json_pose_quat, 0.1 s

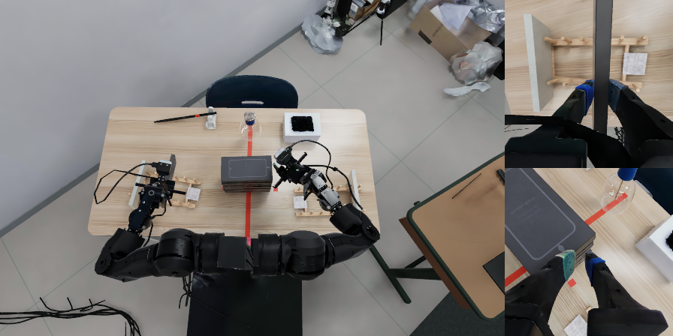R 334 -108 205, 53 54 -65, 74 -67 4, 10. L 255 295 185, 44 11 -89, -13 -97 -19, 13. Camera -37 -37 1210, 33 1 -94, 1 -100 -1
{"right": {"position": [0.334, -0.108, 0.205], "rotation": [0.149, -0.829, -0.375, -0.388], "gripper": 0.010}, "left": {"position": [0.255, 0.295, 0.185], "rotation": [0.077, -0.968, 0.086, -0.221], "gripper": 0.013}}

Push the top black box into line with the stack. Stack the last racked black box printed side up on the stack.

{"right": {"position": [0.338, -0.099, 0.221], "rotation": [0.112, -0.820, -0.381, -0.412], "gripper": 0.050}, "left": {"position": [0.270, 0.284, 0.213], "rotation": [0.060, -0.967, 0.075, -0.237], "gripper": 0.000}}
